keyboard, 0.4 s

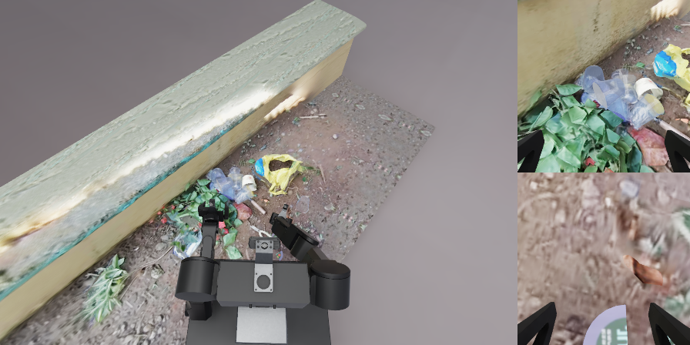R 169 1564 648, 17 86 49, 93 2 -37, 76. L -193 1271 609, 1 38 92, 100 4 -3, 99. Camera 1596, 2 85 53, 100 -2 0

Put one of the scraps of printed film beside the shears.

R> d2 x1
